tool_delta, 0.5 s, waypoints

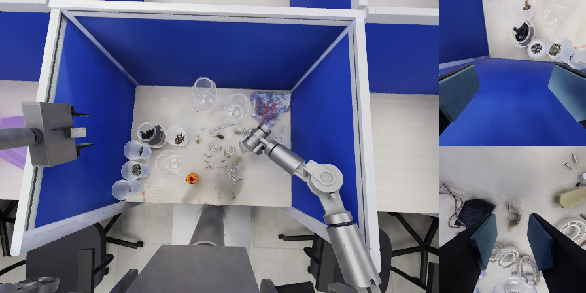R 169 925 107, 4 99 -10, -93 0 -37, 36. L -420 561 118, 3 96 29, -1 29 -96, 82. Camera 982, 0 99 12, 100 0 0

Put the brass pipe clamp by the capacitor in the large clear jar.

R498503523500499500499 L500500500
